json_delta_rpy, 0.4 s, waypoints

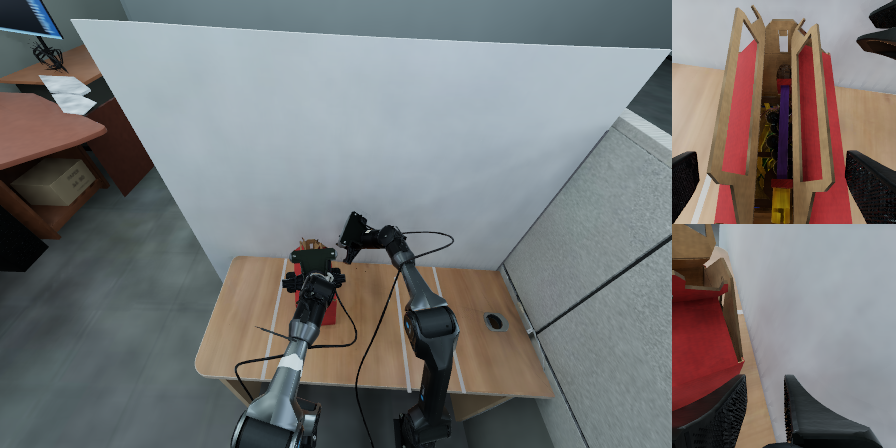R 481 88 213, 43 65 -63, 90 -28 32, 25. L 310 159 245, 63 15 -76, 21 -98 -2, 98. Camera -120 79 924, 69 3 -72, 8 -100 3

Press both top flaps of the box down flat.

{"right": {"grip": 0.27}, "left": {"position": {"x": 10.0, "y": -1.5, "z": -20.9}, "rotation": {"roll": -1.0, "pitch": 1.0, "yaw": -0.9}, "grip": 0.99}}
